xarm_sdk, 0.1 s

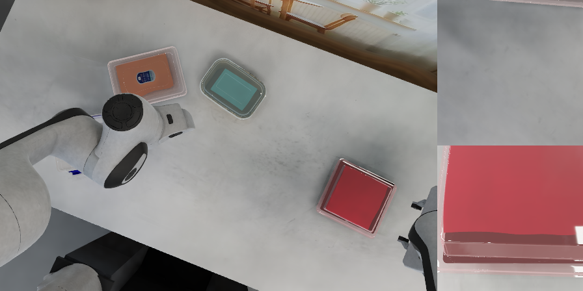R 518 -484 116, 1 25 -97, 100 -1 0, 77. L 465 169 112, -3 -5 -100, 66 -75 1, 43. Camera 438 -14 973, 8 4 -100, 40 -92 0
right.set_servo_cartesian([518.4, -483.9, 115.6, 179.8, -14.3, 89.3])
right.set_gripper_position(835)
left.set_servo_cartesian([464.6, 169.1, 111.6, 179.2, 3.0, 41.3])
left.set_gripper_position(464)

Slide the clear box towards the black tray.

right.set_gripper_position(850)
left.set_servo_cartesian([444.4, 213.4, 115.5, 180.0, 0.8, 37.5])
